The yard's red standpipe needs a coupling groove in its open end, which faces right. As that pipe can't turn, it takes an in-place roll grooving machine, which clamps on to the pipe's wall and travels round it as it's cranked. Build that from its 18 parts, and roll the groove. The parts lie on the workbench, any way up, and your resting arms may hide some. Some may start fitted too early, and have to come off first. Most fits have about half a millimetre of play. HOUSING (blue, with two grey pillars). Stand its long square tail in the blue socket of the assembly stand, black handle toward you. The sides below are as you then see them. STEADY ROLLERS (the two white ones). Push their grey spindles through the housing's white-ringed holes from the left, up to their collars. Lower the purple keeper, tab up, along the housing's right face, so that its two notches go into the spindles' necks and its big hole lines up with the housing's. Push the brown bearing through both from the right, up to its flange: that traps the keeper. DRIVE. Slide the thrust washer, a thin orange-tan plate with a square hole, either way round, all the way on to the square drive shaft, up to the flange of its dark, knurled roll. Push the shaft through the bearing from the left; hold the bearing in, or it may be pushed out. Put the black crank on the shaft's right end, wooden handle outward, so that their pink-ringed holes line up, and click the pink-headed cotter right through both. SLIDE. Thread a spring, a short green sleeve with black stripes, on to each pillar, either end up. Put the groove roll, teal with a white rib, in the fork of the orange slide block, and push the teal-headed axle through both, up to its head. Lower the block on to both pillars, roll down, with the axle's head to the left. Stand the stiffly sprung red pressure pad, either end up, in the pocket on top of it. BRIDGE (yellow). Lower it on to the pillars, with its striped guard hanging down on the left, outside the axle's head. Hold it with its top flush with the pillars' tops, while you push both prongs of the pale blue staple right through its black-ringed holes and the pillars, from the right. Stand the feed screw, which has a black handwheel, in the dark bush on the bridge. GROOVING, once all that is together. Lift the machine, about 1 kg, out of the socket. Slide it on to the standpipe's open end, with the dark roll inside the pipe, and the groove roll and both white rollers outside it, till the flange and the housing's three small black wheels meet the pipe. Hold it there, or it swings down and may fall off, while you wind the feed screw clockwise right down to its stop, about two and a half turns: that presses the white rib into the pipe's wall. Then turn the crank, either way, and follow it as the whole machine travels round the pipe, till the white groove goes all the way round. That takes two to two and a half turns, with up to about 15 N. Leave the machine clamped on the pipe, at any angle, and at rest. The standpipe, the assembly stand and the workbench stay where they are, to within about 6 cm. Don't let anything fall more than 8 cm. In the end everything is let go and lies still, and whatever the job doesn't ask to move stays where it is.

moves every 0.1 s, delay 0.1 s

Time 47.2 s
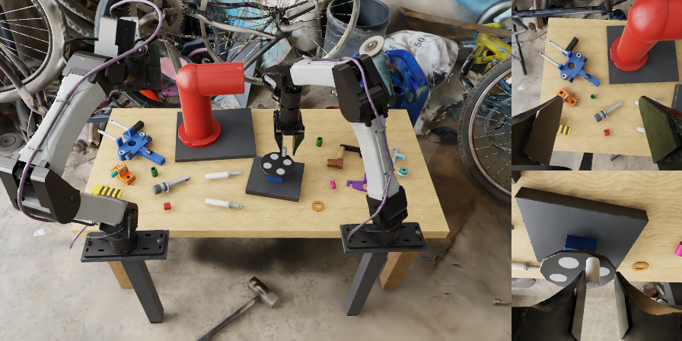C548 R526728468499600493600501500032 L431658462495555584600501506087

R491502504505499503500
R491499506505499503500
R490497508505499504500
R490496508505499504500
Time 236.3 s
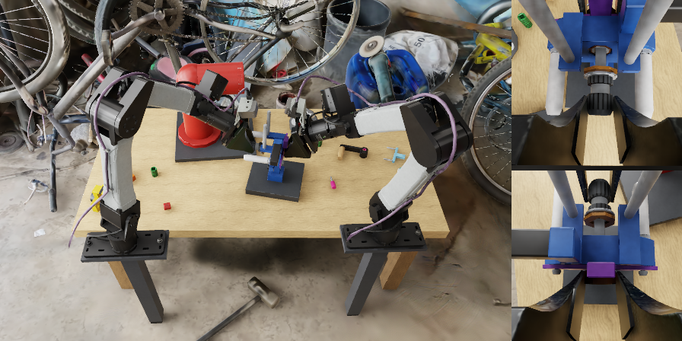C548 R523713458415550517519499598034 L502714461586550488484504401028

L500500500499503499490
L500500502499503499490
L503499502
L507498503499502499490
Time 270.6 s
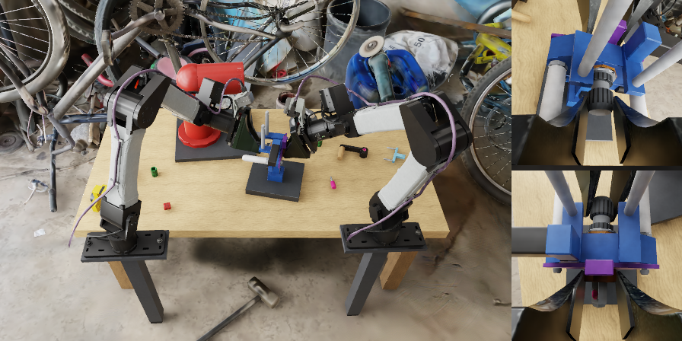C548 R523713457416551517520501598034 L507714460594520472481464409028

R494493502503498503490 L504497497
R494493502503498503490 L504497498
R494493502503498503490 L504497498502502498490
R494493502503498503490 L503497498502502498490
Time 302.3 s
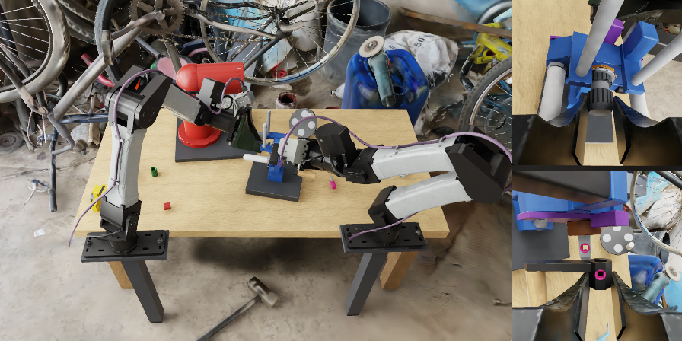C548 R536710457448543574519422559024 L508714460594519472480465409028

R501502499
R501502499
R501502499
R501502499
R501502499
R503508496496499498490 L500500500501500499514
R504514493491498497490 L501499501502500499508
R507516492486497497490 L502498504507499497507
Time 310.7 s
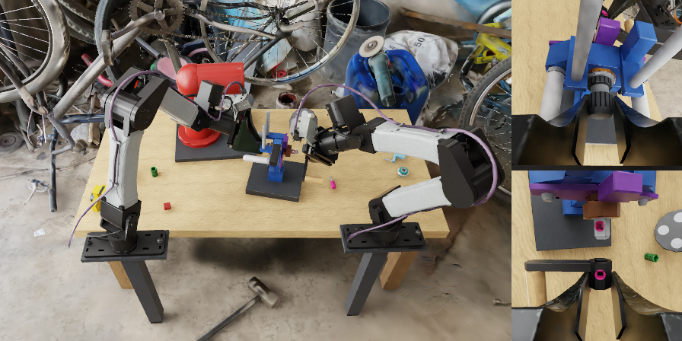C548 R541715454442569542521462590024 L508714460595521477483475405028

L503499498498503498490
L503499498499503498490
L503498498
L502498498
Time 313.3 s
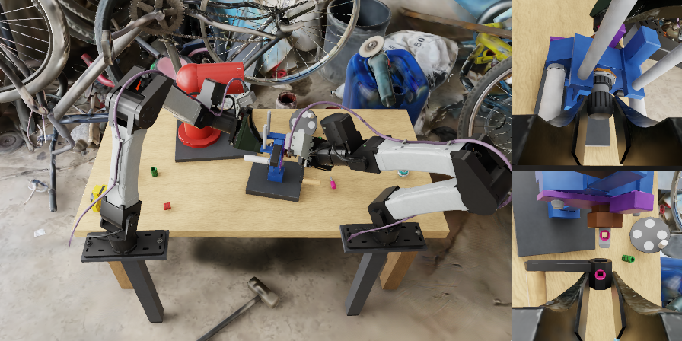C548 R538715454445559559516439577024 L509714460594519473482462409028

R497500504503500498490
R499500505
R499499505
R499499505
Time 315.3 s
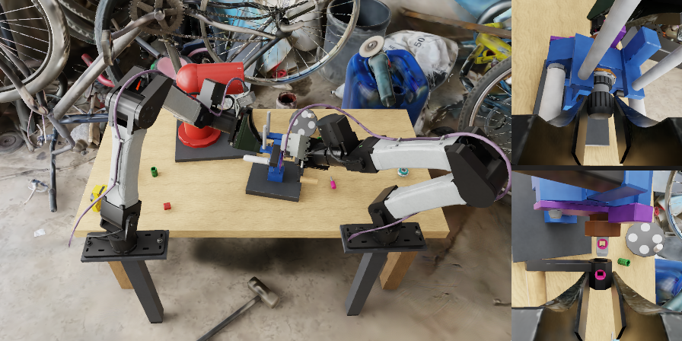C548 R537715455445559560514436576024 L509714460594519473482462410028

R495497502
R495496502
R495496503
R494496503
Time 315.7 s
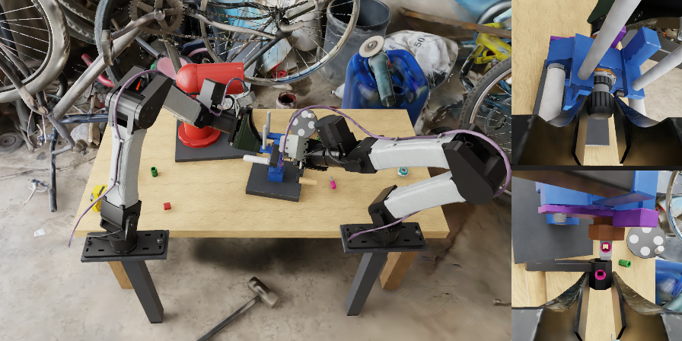C548 R536716455446559559513436576024 L509714460594519473482462410028

R495495503
R496494503
R496493503499501503490
R496493502499501503490
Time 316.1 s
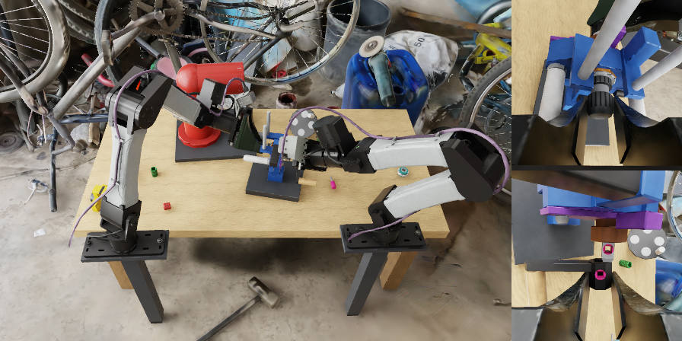C548 R536717455446559559513436576024 L509714460594519473482462410028

R496493502499501503490
R496493502
R496493502
R497494502
R497495502
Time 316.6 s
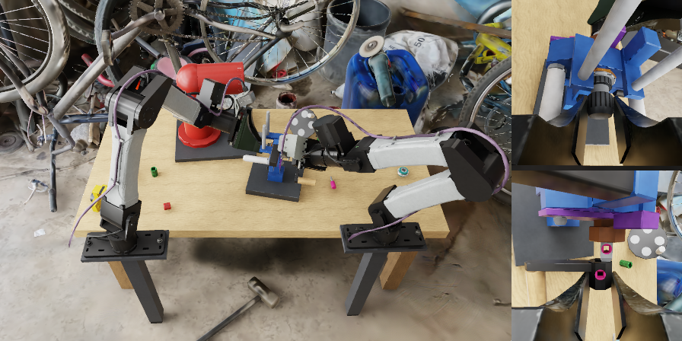C548 R535716455446559560515437576024 L508714460594519473482461410028

R498496501
R498497502
R498497501
R498497501
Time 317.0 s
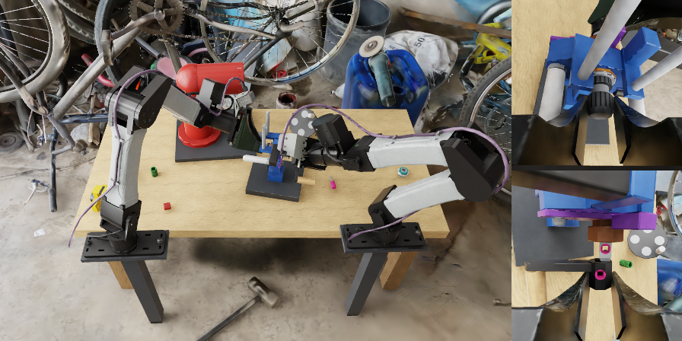C548 R535715455446559560515437576024 L508714460594519473482461410028

R497497501
R498497501
R497497501
R498497501
R498498500
R498498500
R498499500
R498499500
R498499500
R498499500
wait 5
R499499501
R499498501
R499498502
R499498502
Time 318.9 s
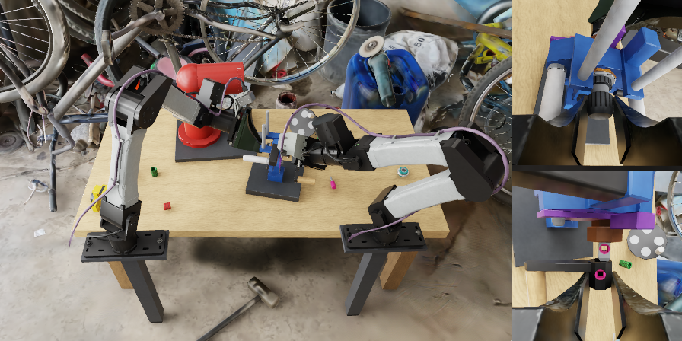C548 R535715455446559559515437576024 L508714460594519473482461410028

R500498502
R499497502
R499497502
R499497502
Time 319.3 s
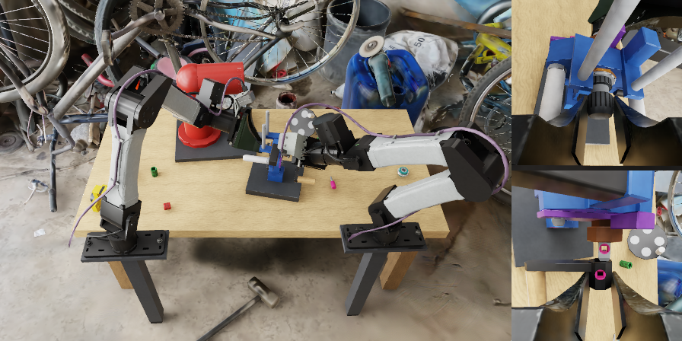C548 R535715455445559559515438577024 L508714460594519473482461410028

R499497502
R499496502
R499496502
R499496502
R499497502
hold
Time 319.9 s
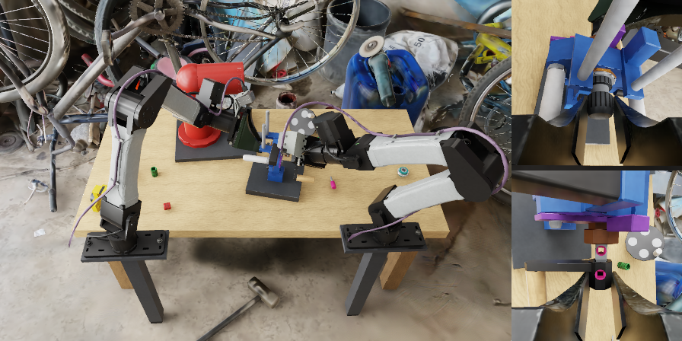C548 R534714456445558559515437576024 L508713460594519473482461410028

R502502500
R502501499
R501501499
R501501499
R502501500
R502501500
R502501500
R502501500
R502501500
R498500500500501501490
R495499500500501504490
R492497501500500504490
R488496501500499504490
R485494502501498505490
R482492502502498507490
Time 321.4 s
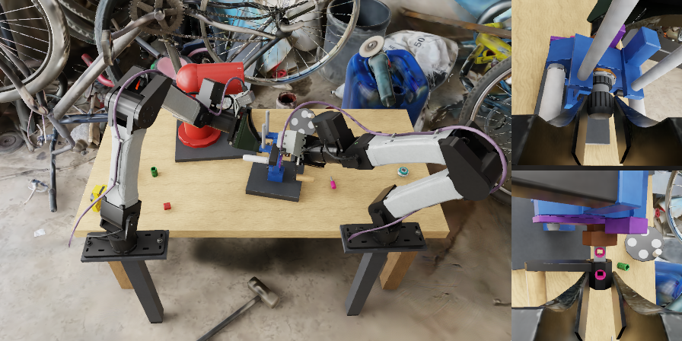C548 R534715456445559559515437577024 L508714460594519474483461409028

R483492503502499507490
R484492503501500507490
R486493502501501506490
R487494502501502504490
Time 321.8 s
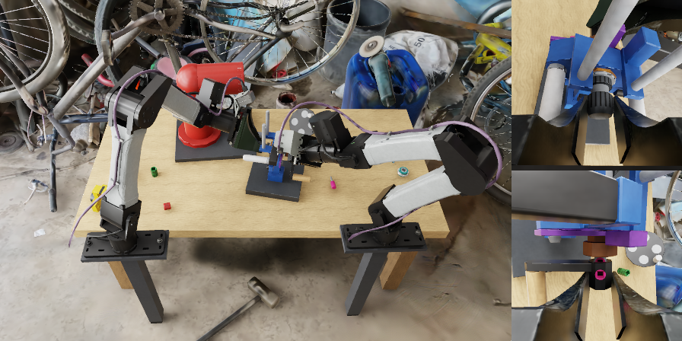C548 R531715457443558558516438577024 L508714460594519474483461409028

R487495501501501503490
R487495501500501502490
R488495501500500503490
R489495500500499503490
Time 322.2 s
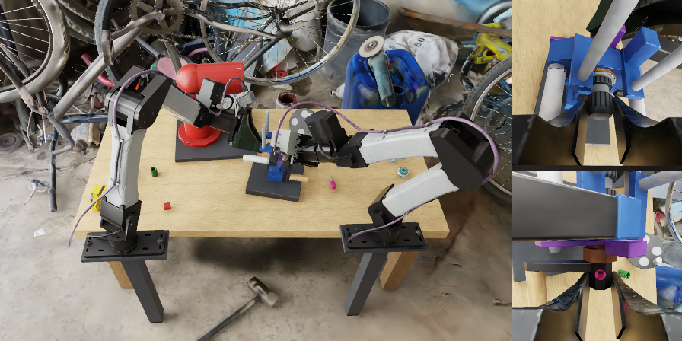C548 R530715457444558559516438577024 L508714460594520474483462409028

R490495499501498504490
R490494499501498504490
R491494499501498504490
R491495499501499504490
R491495500501499504490
R492495500501499504490
R492495500500499504490
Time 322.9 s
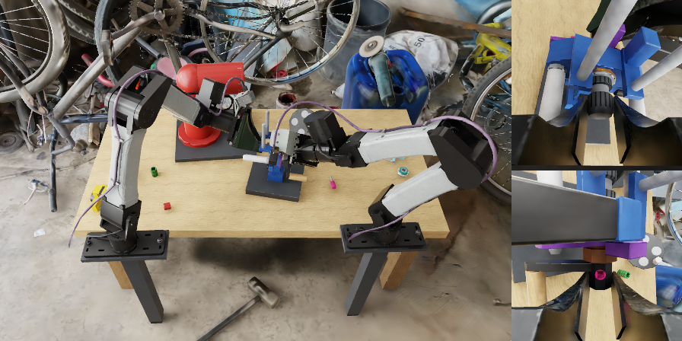C548 R530715457444558559516438576024 L508714460594520474483462409028

R492495500500499504490
R492495499500498504490
R492495500501498504490
R492495500501498504490
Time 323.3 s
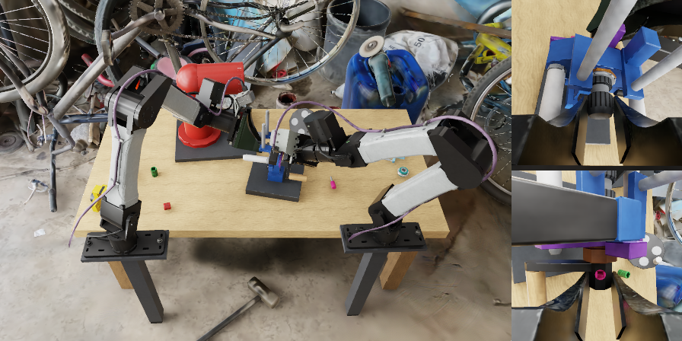C548 R530715457444558559516438576024 L508714460594520474483462409028

R492495499501498504490
R492495499501498504490
R492495500501498504490
R492495500501498504490
R492495499501498504490
R492495499501498504490
R491496500501499502490 L502500499499501499490
R490496500501500501490 L503499498499502498490
R489496500500498501490 L504499498499502498490
R489495499500496501490 L505499497499502498490
R488494499500494503490 L506498498500502497490
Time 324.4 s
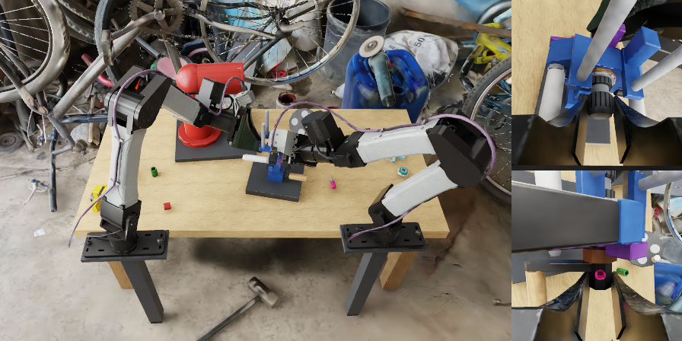C548 R530715457447559561516437576024 L508714460595519474483461410028

R489492500501494505490 L508496499500502497490
R490493500501495506490 L508496498500502496490
R491493501501496507490 L507497498500502495490
R491494500501497506490 L506499497500502496490
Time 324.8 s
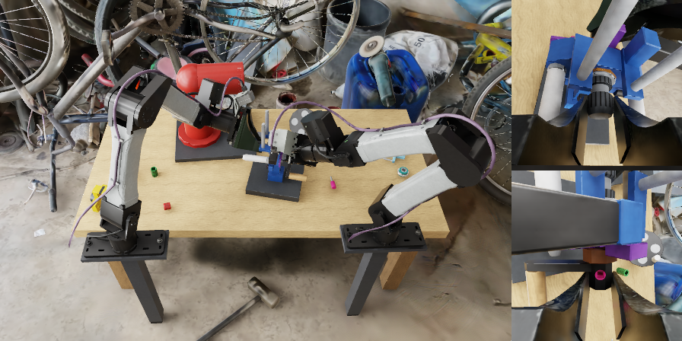C548 R530715458447559561516437576024 L508714460595519475484460410028

R492496500501498505490 L505500496499503496490
R491495500501497505490 L505502496498504497490
R491495500501496504490 L505502495498504498490
R491495500501496504490 L505501496498504498490
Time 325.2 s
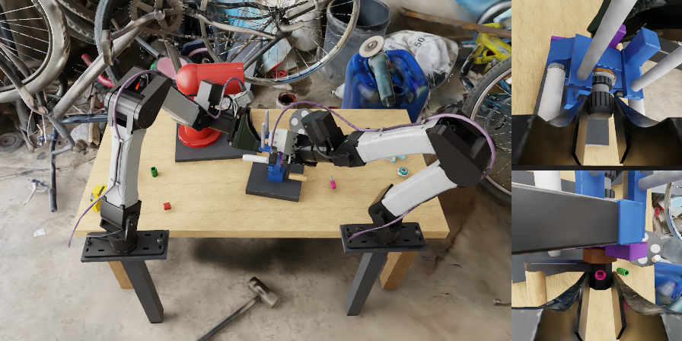C548 R530715458447559561516437576024 L508714460595518475484460410028

R491495500501496504490 L506500497499504498490
R491495500501496504490 L506501497499504498490
R491495500501496504490 L506501496499504498490
R491495500501496504490 L506500496499504498490
R491495500501496504490 L506501496499504498490
R491495500501496504490 L506501496499504498490
R491495500501496504490 L505500497499504498490
R491495500501496504490 L506500497499504498490
R491495500501496504490 L506501497499504498490
R491495499501496504490 L505501497499504498490
R491495500501496504490 L505500497499503498490
R491495500501496504490 L505500497499503499490
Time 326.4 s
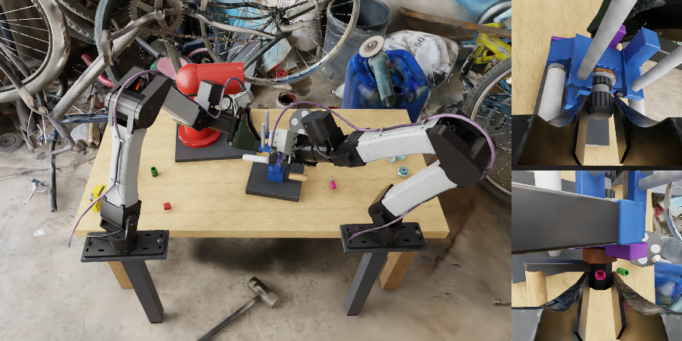C548 R530715457447559561516437576024 L508714460595517475483460410028

R491495500501496504490 L505500497499503499490
R491495500501496504490 L505500497500503499490
R489493501500496505490 L504501495499504499490
R488491502500496506490 L503502493498504499490
R492495500499500502490 L506498498501506496490
R496498499498503499490 L509493503504509493490
R491495499499498499490 L509493504504505492490
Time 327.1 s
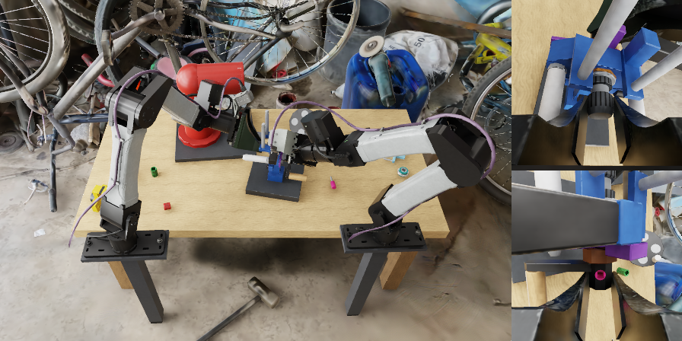C548 R529714457448560561516437576024 L508714461595515472481459411028

R486491501500492500490 L509492504505499491490
R485488504502489505490 L504502496500495499490
R483484507504488510490 L500512489496494507490
R490488507505493512490 L498512485495498511490
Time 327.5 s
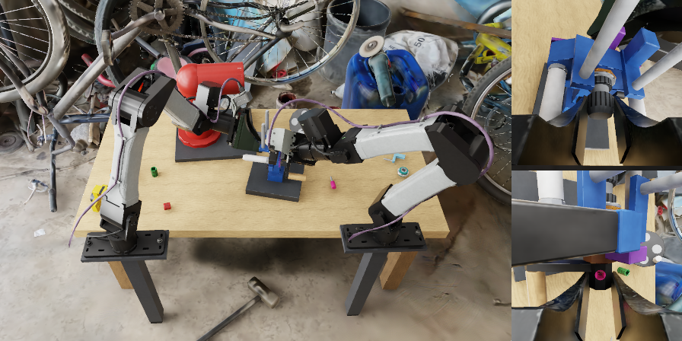C548 R529714458446562558514439578024 L508714461596513474482458411028

R494490507506498514490 L496511481494501515490
R498496503505502509490 L501504488499505509490
R501501500503506505490 L505497495502509502490
R500501498501505499490 L508491502506507494490
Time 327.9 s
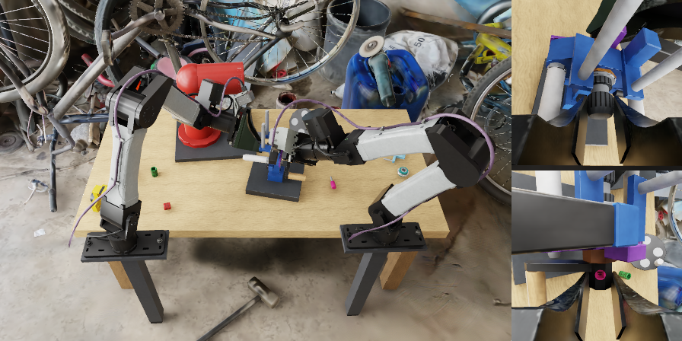C548 R529715458445559559517439578024 L508714460594519473483458411028

R499501496500502495490 L512485509510506487490
R493496499500496496490 L509489506508502487490
R487491501500491499490 L507493504506497489490
R486488504503489504490 L503502496502494498490
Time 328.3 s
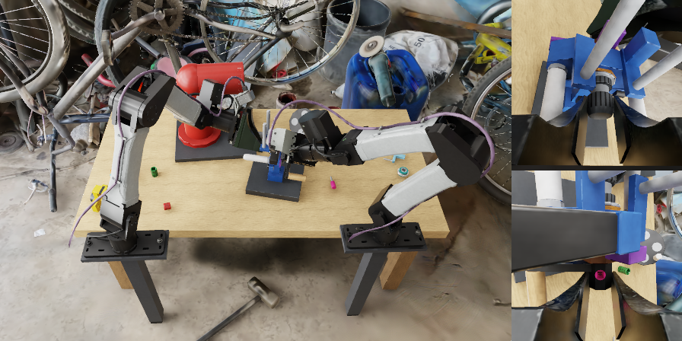C548 R529714457448562560515438577024 L508714461595513472480458411028

R484484507505488510490 L499512489496494507490
R489488507505493513490 L498512485495498511490
R493490506506498514490 L496511481494501515490
R496495502505502510490 L502503490500504509490
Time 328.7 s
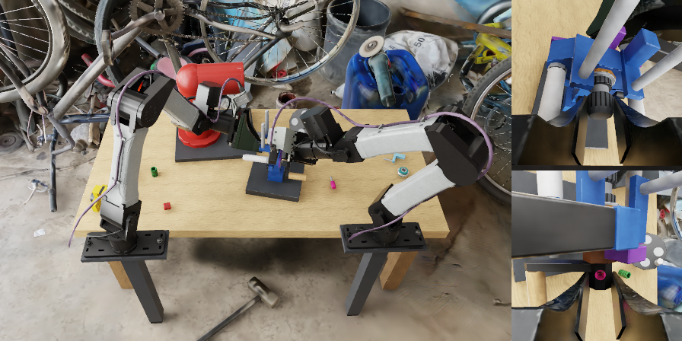C548 R529714458445560558515439578024 L508714460595517474483458411028

R498499499503504505490 L507495499504507502490
R496496500502501503490 L506498498502504499490
R493493502503498502490 L504500497501501497490
R493493502502497502490 L504500497501500496490
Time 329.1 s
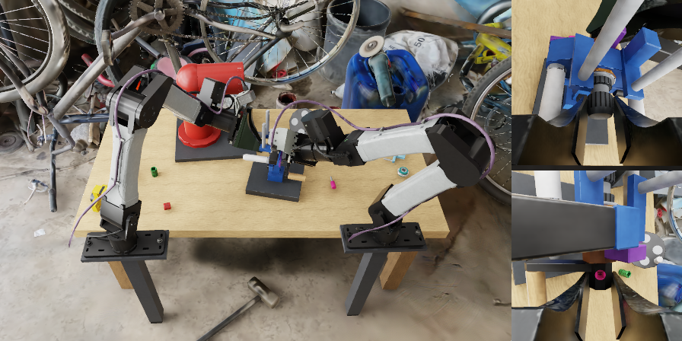C548 R529715458446559560517438577024 L508714460594518473482458411028

R493493502502497502490 L504500496501501497490
R493493502502497502490 L504500497501501497490
R492493502502497503490 L504500497
R492493502502497503490 L504500497501502498490
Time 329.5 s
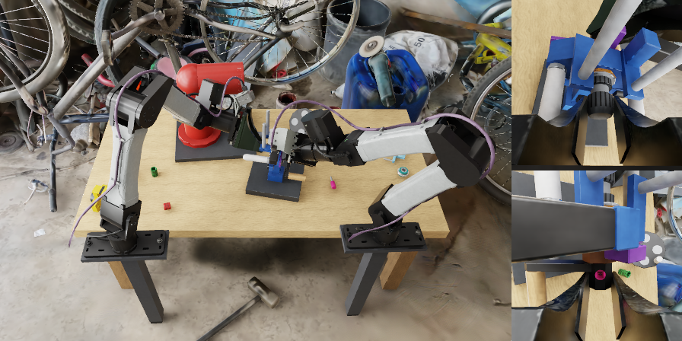C548 R529715458446559560517438577024 L508714460595517474483458411028

R492493502502497503490 L504500497502502498490
R492493502502497503490 L504500497502502498490
R492493502502497503490 L504501497502502498490
R492493502502497503490 L504500497502502498490
R492493502502497503490 L504501497502502498490
R492493502502497503490 L504500497502502498490
R492493502502497503490 L504500497502502498490
R492493502502497503490 L504501497502502498490
R497499500500498501490 L504501497502502498490
R502504498499500499490 L504500497502502498490
R501503499499500499524 L504500497502502498490
R500502499500499500524 L504500497502502498490
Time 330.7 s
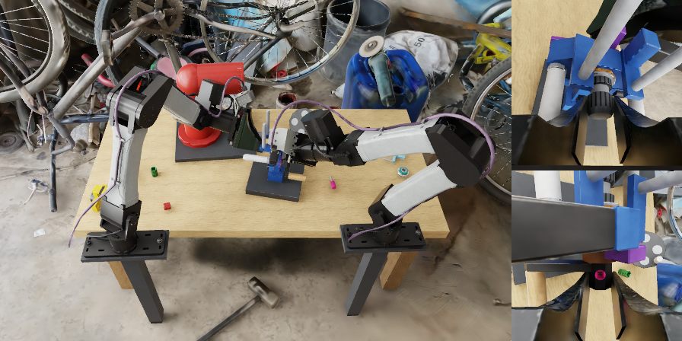C548 R529714458446558561518438576035 L509713460595517473482458411028

R501502499500500500521 L504501497502502498490
R501506495498498499500 L502501498
R500507495497498499500 L502501498
R500507495497498499500 L502501498
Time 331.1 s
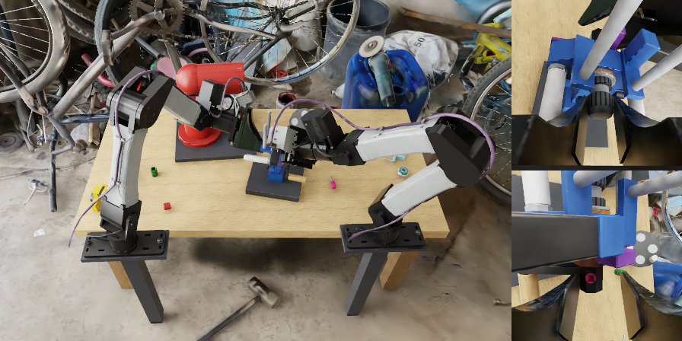C548 R529713459446558562519437575046 L509713460595517473482459411028

R500507495497498499500 L502501498
R500507495497498499500 L502501498
R500507495497498499500 L502501498
R500507495497498499500 L502501498
R500507495497498499500 L502501498
R500507495497498499500 L502501498
R500507495497498499500 L502501498
R500507495497498499500 L502501498
R500507495497498499500 L502501498
R505508489496498497500 L502501498
R509509484494499495500 L502501498
R511505480494499495500 L502501498
R513501477494499495500 L502501498
R515499477493500495500 L502501498
R518501479493502494500 L502501499
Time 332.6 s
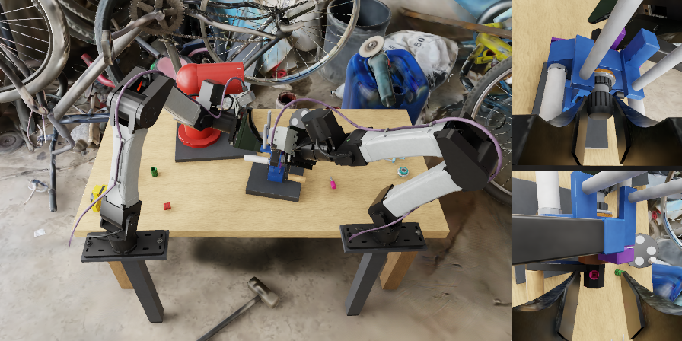C548 R525705455440552560520436575047 L509713460595516473481459411028

R528511481490505490500 L502501499
R536524481487507486500 L502501498
R543531483482512485495 L501501499
R546532485479516486495 L502501498
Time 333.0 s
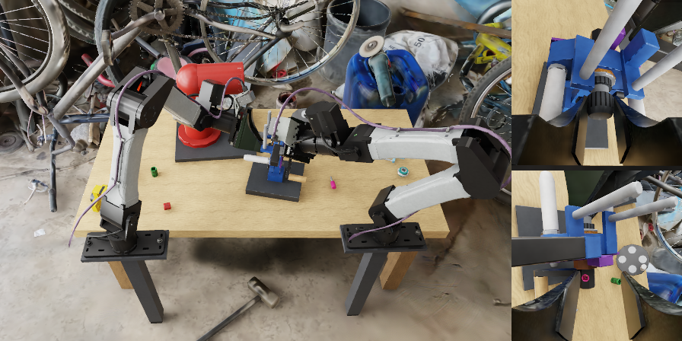C548 R525700452438552559524441577044 L509713460595516473481459411028

R552535486474524489494 L502501499
R558538488470531492500 L502501499
R563545490466539496500 L501501499
R565551491463545499500 L501501499
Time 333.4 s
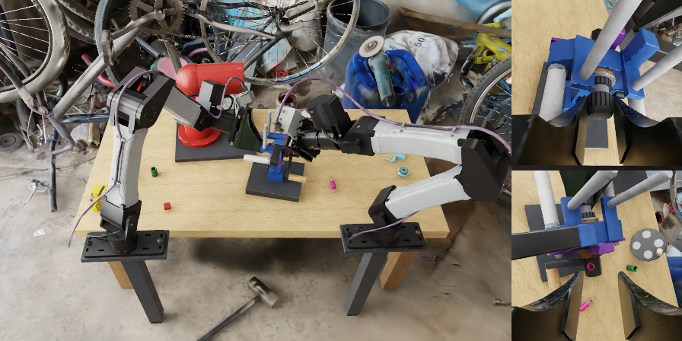C548 R532701453448560561547461579040 L509713460595516473481459411028

R566563488462548501500 L502501498
R565572485461549501500 L502501498
R567577477460549500500 L501501499
R571583469458549499500 L501501499
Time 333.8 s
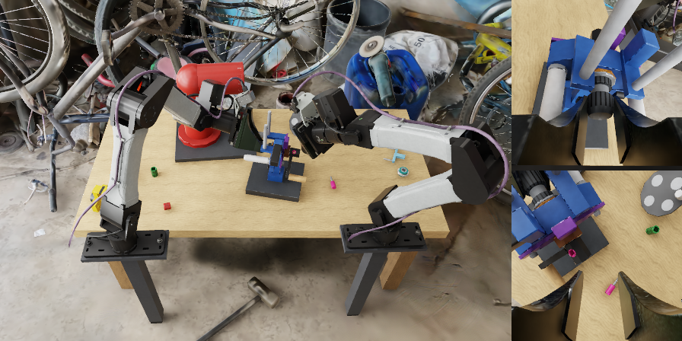C548 R540709457462567563578487561040 L509713460595516473481459411028

R568575466461546498500 L502501498
R564565465464544498500 L502501498
R553558469471534497500 L501501499
R547558471475526495500 L502501498
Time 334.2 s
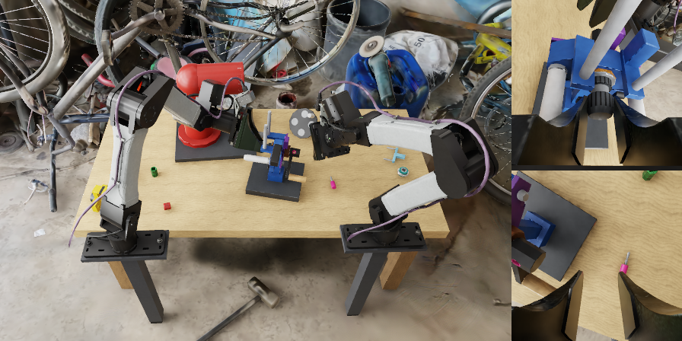C548 R551719459477577559596509526040 L509713460595516473481459411028

R541557466477516490500 L502501498
R537552464479510488500 L502501498
R533541464482506488500 L501501498
R533536465484505488500 L501501499
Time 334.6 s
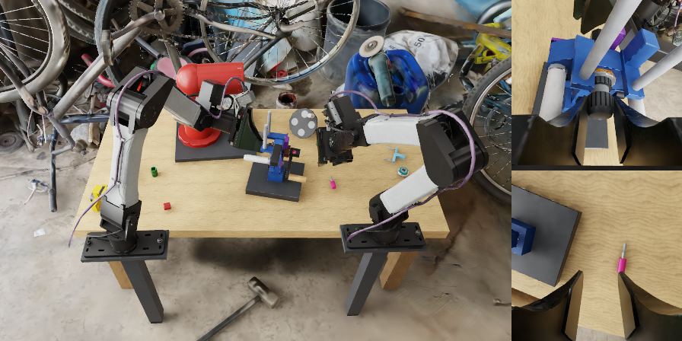C548 R553727458481582554598511517040 L509713460595516473481459411028

R533532465485505489500 L502501498
R533532465484505489500 L502501498
R534532464484505488500 L501501499
R533532465484505488500 L501501499
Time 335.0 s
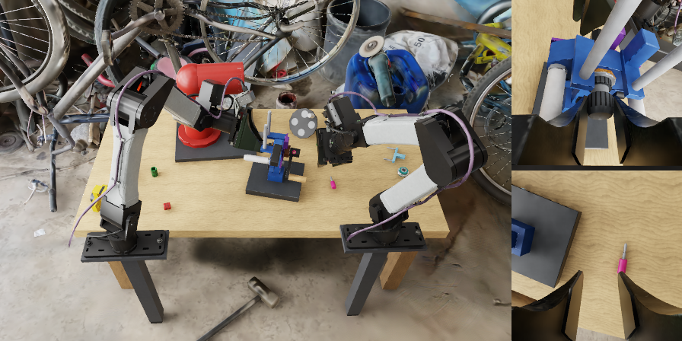C548 R554727458482582554598511516040 L509713460595516473481459411028

R530528466485504489500 L502501498
R525521472487503490500 L502501498
R520515477489502491500 L502501498
R515511481491501493500 L502501499
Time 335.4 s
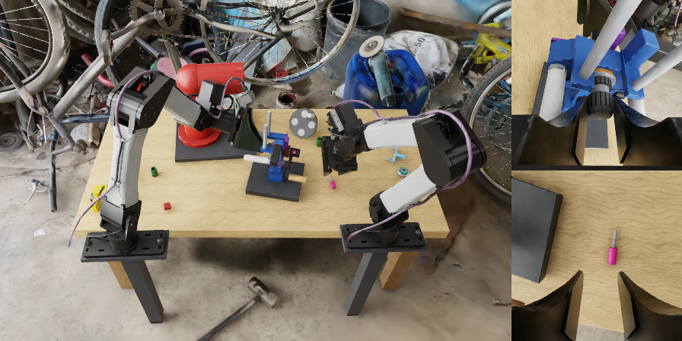C548 R559732453487586549599507513040 L509713460595516473481459411028

R511509483493501494500 L501501499
R508507486494500496500 L501501499
R505504490496500497500 L502501498
R502501495 L502501498
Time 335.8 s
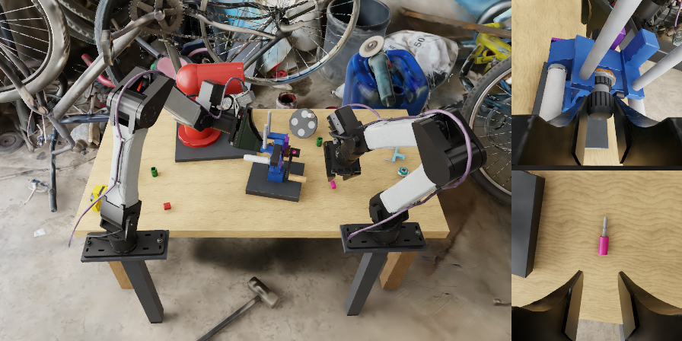C548 R561734450492589544599503512040 L509713460595516473481459411028

R500500498 L502501498
L501501499
R498499501 L501501499
R498499502 L502501498
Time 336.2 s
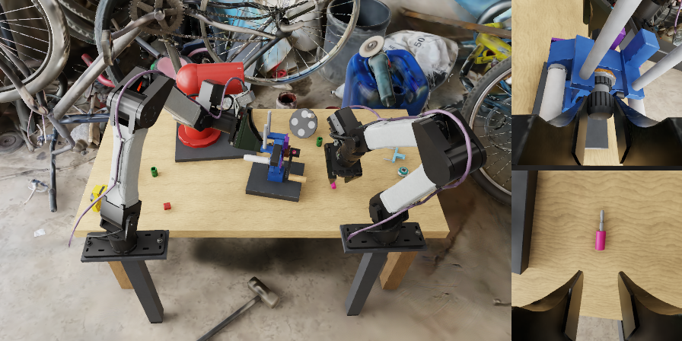C548 R562735449493590543599502511040 L509713460595516473481459411028

R499499502 L502501498
R499499502 L501501498
R499499502 L501501499
R499499501 L502501499
R499499501 L502501499
R499499502 L501501498
R496499509503502501495 L502501498
R493498516506504502495 L501501498
R491504521507505501495 L502501498
R488509526508505502500 L502501498
R489514522506503501500 L502501498
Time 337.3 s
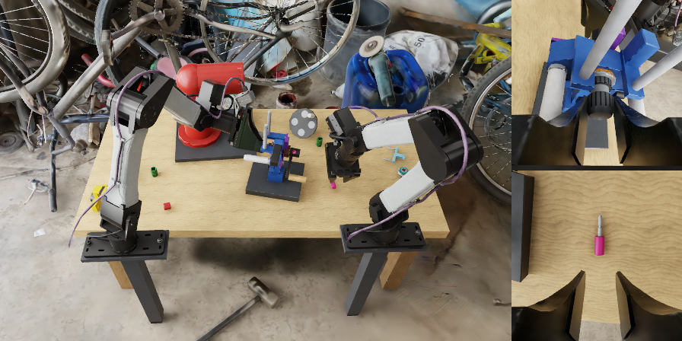C548 R562737451496590544600501507034 L509713460595516473481459411028

R492515518505501502500 L501501499
R494512513504500502500 L501501499
R496512510503499501500 L502501498
R496511509 L502501498
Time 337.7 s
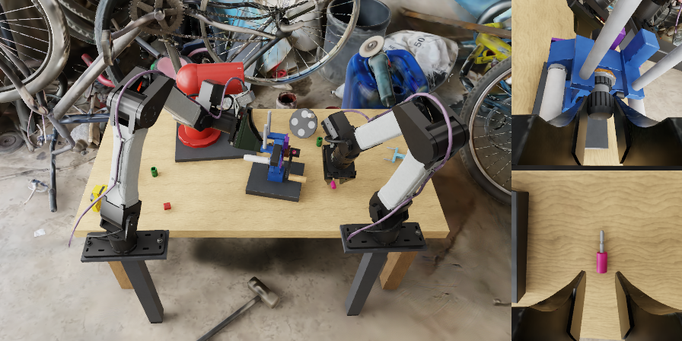C548 R561742454497589545600501505033 L509713460595516473481459411028

R497512508 L502501498
R499511504501499500500 L501501498
R501510502500499500500 L501501499
R500506502 L502501498
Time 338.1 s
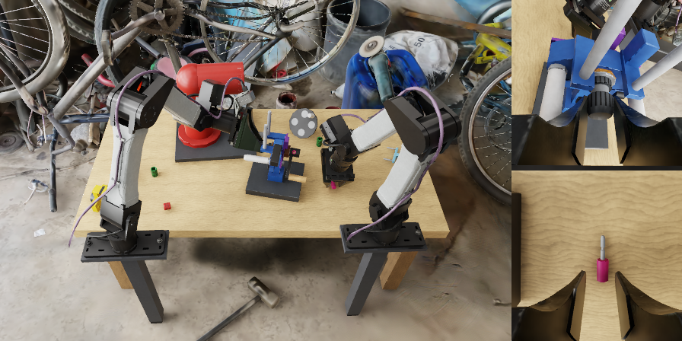C548 R561746454497590544600500505033 L509713460595516473481459411028

R500503502 L502501498
R499501503 L501501499
R499501503 L501501498
R499501503 L502501498
R499501503 L501501498
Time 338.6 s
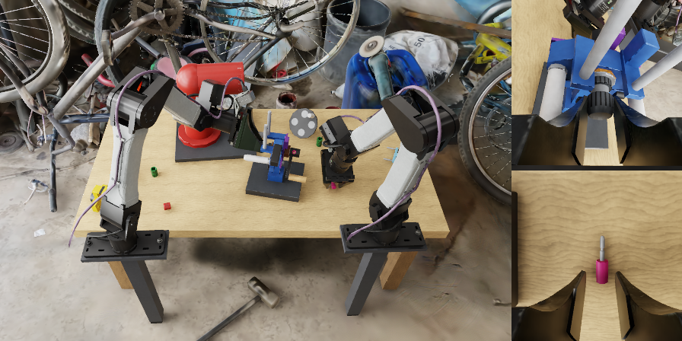C548 R561746454497590544600501505033 L509713460595516473481459411028

R500501502 L502501499
L502501498
L501501499
L501501499
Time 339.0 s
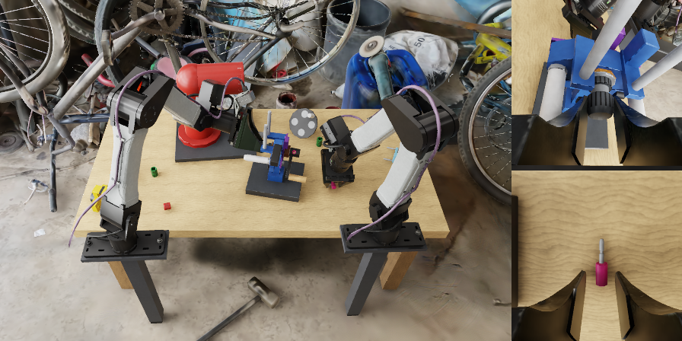C548 R561746455497589545600501506033 L509713460595516473481459411028

L502501499
L502501498
L501501498
R499501499499500500467 L501501499
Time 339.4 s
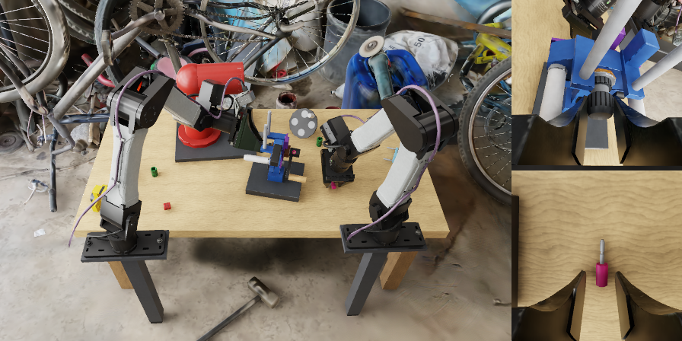C548 R561746455496589545600501506033 L509713460595516473481459411028

R499501499499500500467 L502501498
R500500500500500500484 L502501498
R499500500500500500489 L501501498
R499500500500500500489 L501501499
